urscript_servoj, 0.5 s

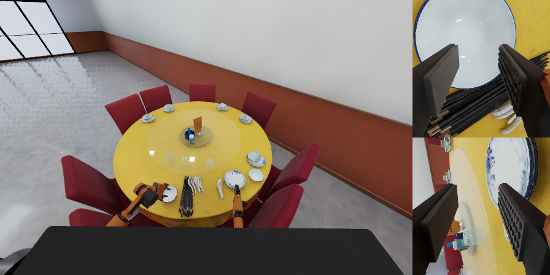R joints 87 -101 -103 -56 57 -30 34, 452 -195 129, 93 -16 -34, -33 6 -94, 35. L joints -83 -89 122 -104 8 76 -106, 440 260 94, 36 -11 -92, 89 -25 38, 35. Torso joints 132. Base. Camera 54 3 958, 73 0 -68, 1 -100 1
servoj([1.5261, -1.7548, -1.7926, -0.9759, 0.9911, -0.5192, 0.5911]) # right
rq_move(133) # right
servoj([-1.4486, -1.5463, 2.1356, -1.8199, 0.1482, 1.3267, -1.8541]) # left
rq_move(132) # left
set_torso([0.132])
set_base([0.000, 0.000, 0.0000])

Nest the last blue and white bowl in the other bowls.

rq_move(127) # right
servoj([-1.3335, -1.5140, 2.1393, -1.9073, 0.2031, 1.2530, -1.8586]) # left
rq_move(126) # left
set_base([0.000, 0.000, 0.0002])
